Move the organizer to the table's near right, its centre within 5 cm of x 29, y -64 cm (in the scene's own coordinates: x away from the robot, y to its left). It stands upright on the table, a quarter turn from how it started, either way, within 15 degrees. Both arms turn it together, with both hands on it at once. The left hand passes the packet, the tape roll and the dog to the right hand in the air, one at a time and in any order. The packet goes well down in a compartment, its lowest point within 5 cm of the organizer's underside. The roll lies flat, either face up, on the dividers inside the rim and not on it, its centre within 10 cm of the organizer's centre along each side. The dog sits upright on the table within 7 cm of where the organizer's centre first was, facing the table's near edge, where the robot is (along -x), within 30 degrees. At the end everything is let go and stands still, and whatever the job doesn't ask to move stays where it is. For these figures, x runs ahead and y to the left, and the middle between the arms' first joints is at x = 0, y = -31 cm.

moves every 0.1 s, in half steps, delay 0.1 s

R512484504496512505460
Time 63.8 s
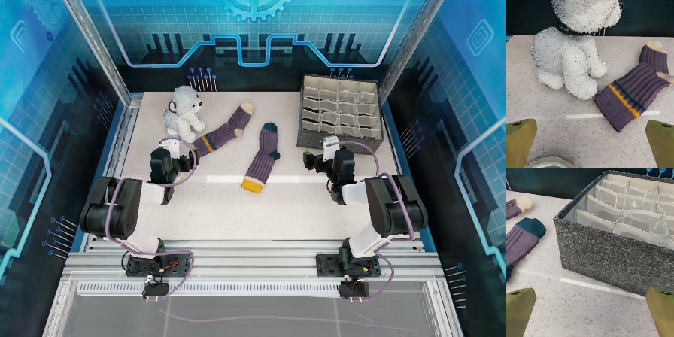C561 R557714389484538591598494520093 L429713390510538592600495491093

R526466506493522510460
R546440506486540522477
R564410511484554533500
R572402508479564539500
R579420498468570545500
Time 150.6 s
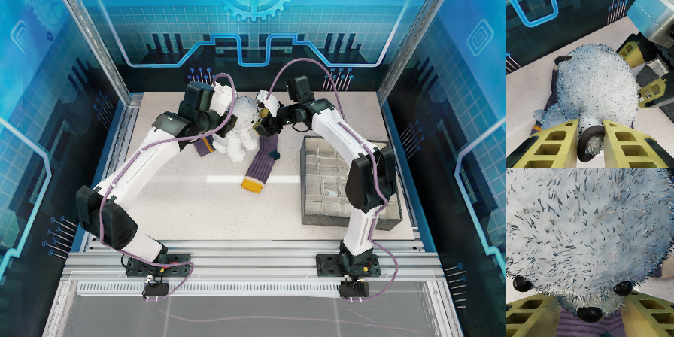C561 R496681393421557525531502595047 L478664387545561565581502442018

R497460507513500505490 L501476492504504495540
R496460505513498505490 L502498499500504500533
R496460501512496506490 L501532509494504509505
R496462498509496506490 L491528494493504510500
R495462496509496506490 L479510478493502510500
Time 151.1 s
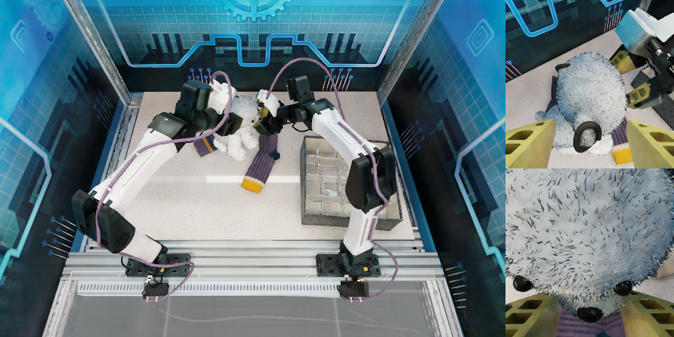C561 R497681394422557527533500594047 L478660386548557567580502440060

R495462496509496506490 L468488459492504506500
R495462496509496506490 L459466439492504503500
R518452512509504506490 L450458430492504503500
R540442525511514505490 L447464429490502507500
R572430549513526505490 L447482432487502509500
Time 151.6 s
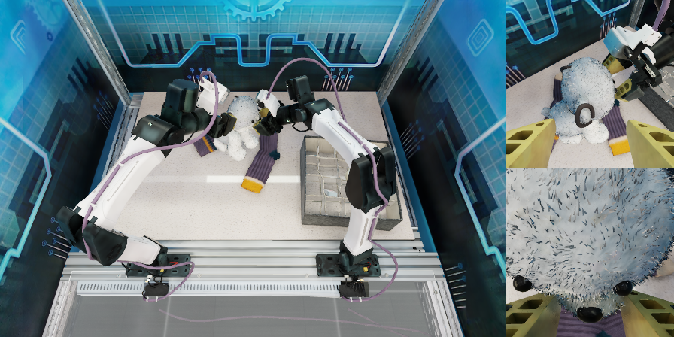C561 R497681395423557527533500594047 L474649378551553568579502439060

R603414572516536506490 L449496435482500513500
R621432584510542503490 L457512447479500512500
R623452587502544503490 L465520458481500511500
R620460576500542503490 L477532475481500511500
R619468570498542501490 L484540484481500511500
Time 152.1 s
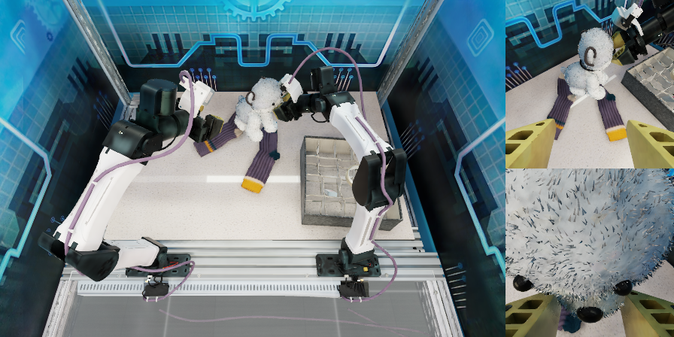C561 R520674410433556549558498581047 L467640368551553568579502438060

R623470570504542502490 L490546500484498512500
R626472575508544504490 L494552512484496512500
R635482559508544504490 L494550512484496512500
R638482546510544503490 L494548512484496512500
R640494531508542501490 L494548512484496512500
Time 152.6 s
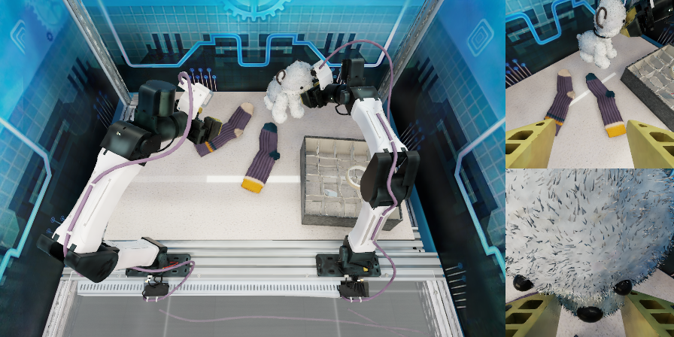C561 R546671421450554568579497561047 L467641367551553567579502438060

R640504521506540501490 L494548512484496512500
R641502508507538500490 L494548512485496510500
R639490502512536499490 L494548512485496510500
R638488498516536498490 L493544510485496510500
R634486495518534497490 L492542506487496509500
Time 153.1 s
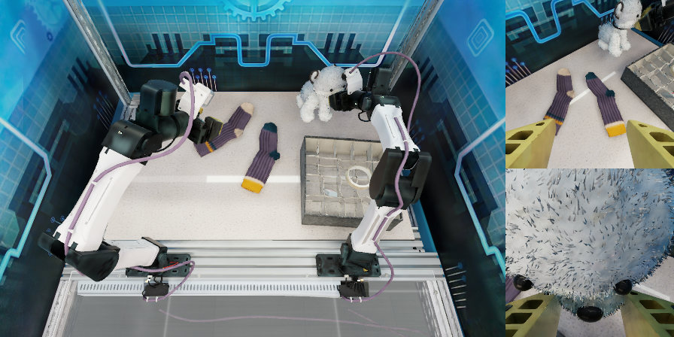C561 R575681423469557576592500538047 L467642368551554567579502438060

R619512501513530498490 L492542506487496509500
R606540508510526497490 L492540506487496509500
R570558509508516497490 L492540506487496509500
R541574513506510498490 L492540506487496509500
R517590510500504500490 L492540506487496509500
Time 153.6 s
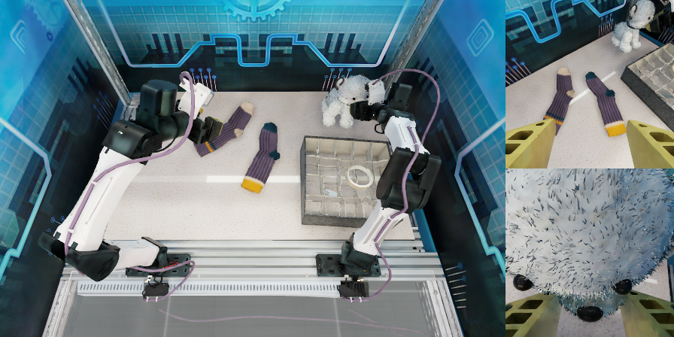C561 R592690421481557580597500523047 L467642368551554567579502438060

R509604506494502502490 L492540506487496509500
R509582506 L492536506489496508500
R509552509 L493528505492498506500
R509520513 L494518502496498505500
R509520509 L496514501
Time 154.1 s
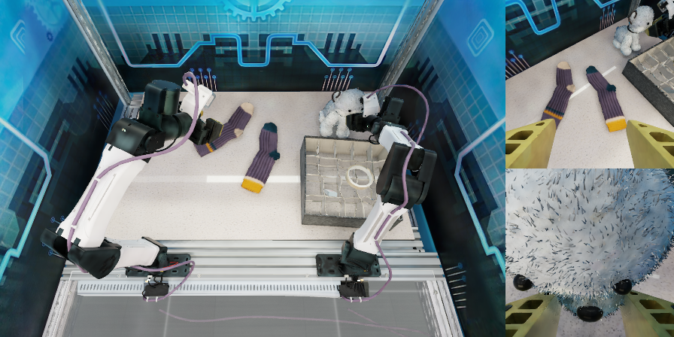C561 R592704420481559579597501522047 L467645368549558565579501439060

R509518509 L498514501
R507518507 L498514501
R500506507501498502490 L498514501
R492494506501494502490 L500514500
R492494506501494502490 L500514500
R493496507501494502490 L500514500
R495496506501494502490 L500514500
R495496506501494502490 L500514500
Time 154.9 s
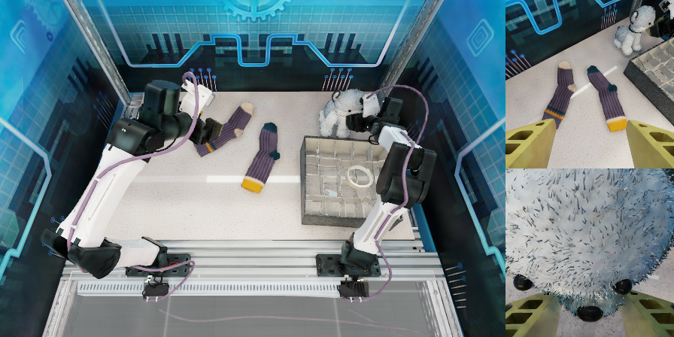C561 R592704420481558579598501522047 L466646369548559565580502440060

R495496506501494502490 L500510500
R493496507501494502490 L500506500
R493496507501494502490
R493496507501494502490
R495496506
R495496506
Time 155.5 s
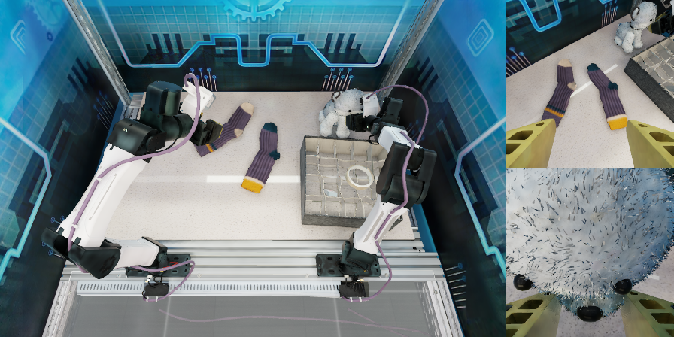C561 R592704420481558579597501523047 L466647369548560565580502439060

R497496507
R497496507
R497496507
R497496507
R499490508503498500540
R501486509504498499540
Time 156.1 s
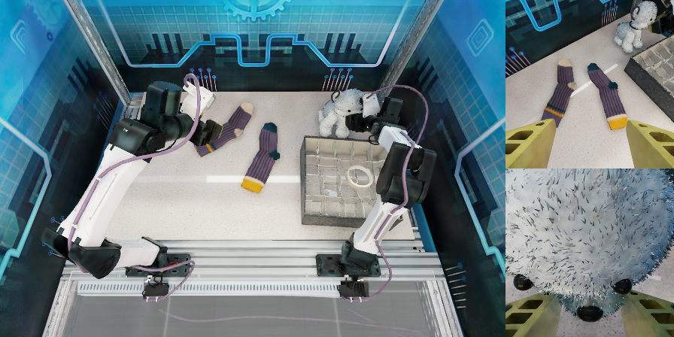C561 R592704420480558579597502523053 L466647369547560564580502439060

R500502500500498500532
R498524487493500500500
R501512470491498501500
R502498454492498503500
R510478427492498503500
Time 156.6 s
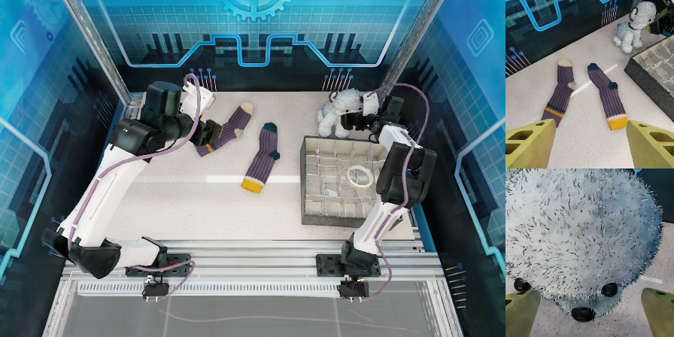C561 R591702420478557579597502525085 L466647369547560564580502439060

R517456402493500500500
R520434393493500500500
R515430394493498500500
R507444414493496500500
R503462432491496501500
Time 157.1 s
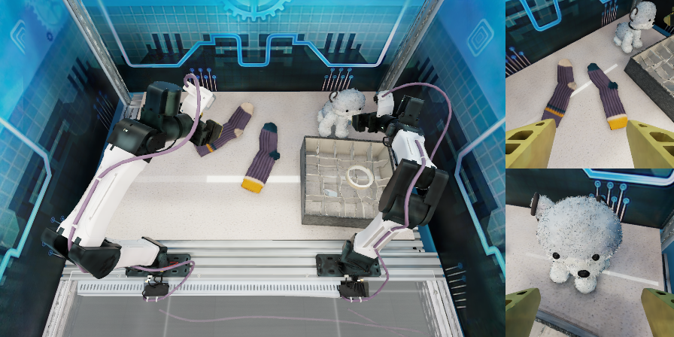C561 R596685406480553582597500524085 L466647369547560564580502439060

R498492452490498503500
R497506468490498503500
R501516480490502500500
R504524485489504498500
R505524487490504500500
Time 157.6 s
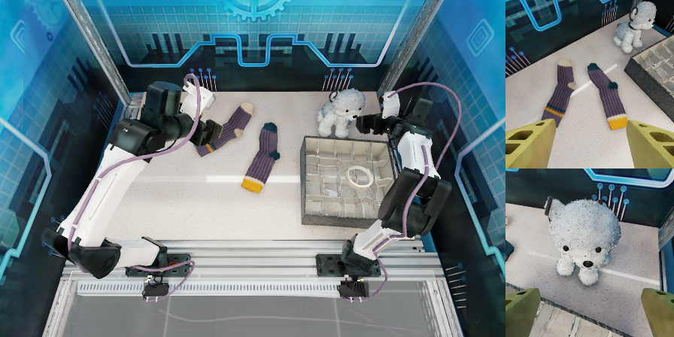C561 R596684403478554581597501525085 L466647369547560564580502439060

R505524487490504500500
R505522487490504500500
R505522487490504500500
R505522487490504500500
R504522485490504500500
R505522487490504500500
R505522487492504499500
R505522487492504499500
R505522487492504499500
R505522487492504499500
R505522487492504499500
R504522488492502499500
R502518489492502499500
R501510492
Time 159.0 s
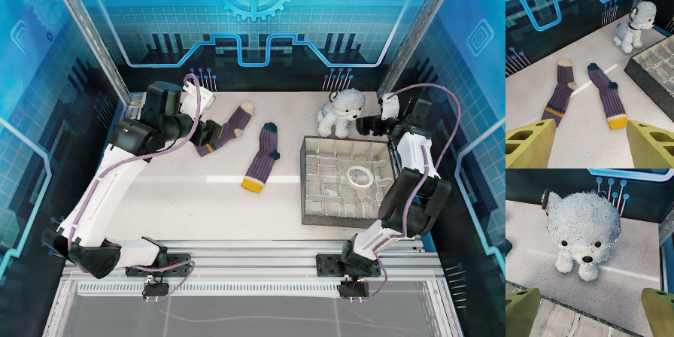C561 R596686402479557580597502524085 L466647369547560564580502439060

R501506494
R501504494
R500502497
hold
hold
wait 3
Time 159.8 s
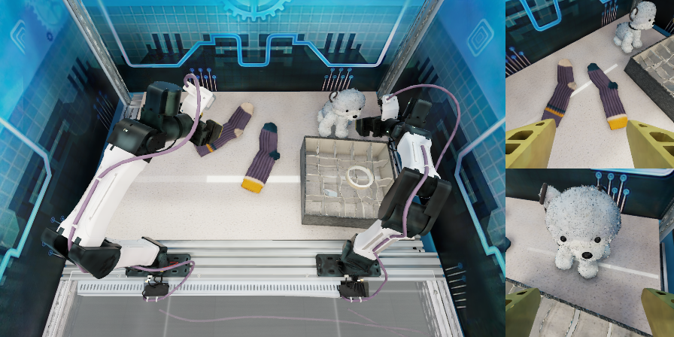C561 R596687402480558579597502524085 L466647369547560564580502439060

hold
hold
hold
hold
hold
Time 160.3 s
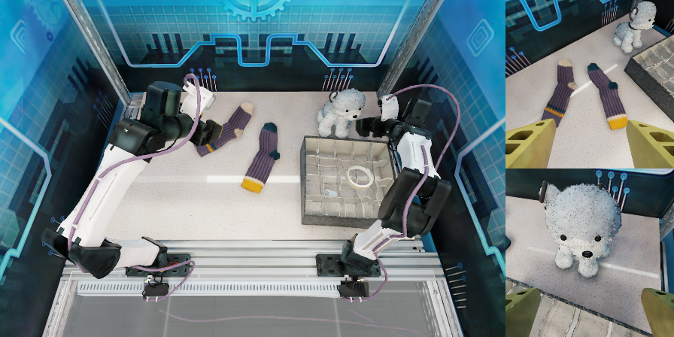C561 R596687401480558578597502524085 L466647369547560564580502439060

hold
hold
